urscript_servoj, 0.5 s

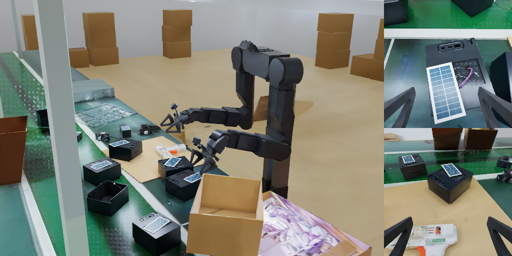R joints 5 5 -1 -106 -5 -1 31, 444 -230 142, 94 -1 -34, 0 -100 2, 99. L joints 3 0 0 105 -5 11 -62, 436 239 115, 70 16 -69, 21 -98 -2, 86. Camera 971 1695 867, -31 -89 -34, -94 33 0
servoj([0.0792, 0.0943, -0.0150, -1.8440, -0.0797, -0.0175, 0.5430]) # right
rq_move(2) # right
servoj([0.0472, 0.0054, 0.0035, 1.8336, -0.0832, 0.1833, -1.0809]) # left
rq_move(36) # left

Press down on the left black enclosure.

servoj([0.0753, 0.0926, -0.0133, -1.8471, -0.0775, -0.0188, 0.5500]) # right
servoj([0.2071, 0.0366, 0.0064, 1.7348, -0.1763, 0.3323, -1.4391]) # left
rq_move(63) # left
